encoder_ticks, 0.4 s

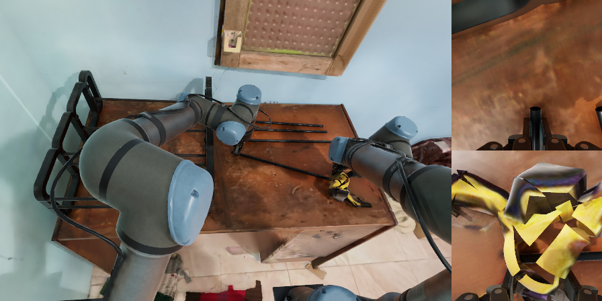R joints -106 -103 -120 -45 96 182, 442 -548 46, 4 11 -99, 31 94 12, 50. L joints -119 -132 -78 -61 89 -101, 564 -159 17, 0 1 -100, 95 -32 0, 10. Camera 4 8 856, 56 -12 -82, -7 -99 10
840,871,686,1536,3139,4119,50,695,546,1163,1353,3059,903,10

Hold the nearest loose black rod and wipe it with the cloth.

841,867,684,1542,3139,4120,12,695,546,1163,1353,3059,903,0
